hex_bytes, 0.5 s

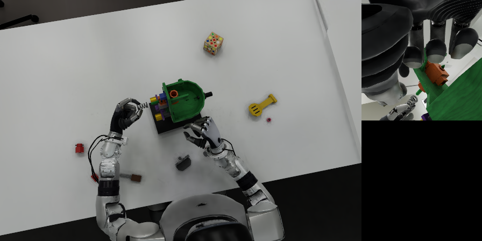R 13 707 143, -97 12 20, -3 80 -60, 16, tips -7 -84 130, -9 -113 131, 2 -77 89, 16 -82 84, 33 -86 75. L -126 686 211, 92 -24 32, -32 3 95, 16, tips -4 81 132, -6 110 131, 3 80 84, 18 83 80, 32 84 73. Camera 864, 0 97 24, 100 0 0

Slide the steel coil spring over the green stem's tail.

800800800800800800CA68008008008008008008008008008008008008008008008028008078008137FDFE9800800800800800800800800800800800800800800800
